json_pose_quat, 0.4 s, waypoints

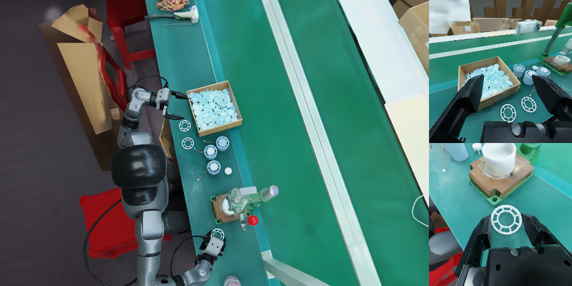R 193 -215 32, 46 62 -64, 78 -62 -4, 51. L 163 286 176, 91 -34 -25, -35 -94 0, 80. Camera 188 -177 1196, 6 28 -96, 98 -20 0
{"right": {"position": [0.193, -0.215, 0.032], "rotation": [0.200, -0.818, -0.385, -0.377], "gripper": 0.051}, "left": {"position": [0.163, 0.286, 0.176], "rotation": [0.110, 0.778, -0.138, 0.603], "gripper": 0.080}}

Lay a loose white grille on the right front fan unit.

{"right": {"position": [0.188, -0.116, 0.086], "rotation": [0.202, -0.802, -0.391, -0.405], "gripper": 0.041}}
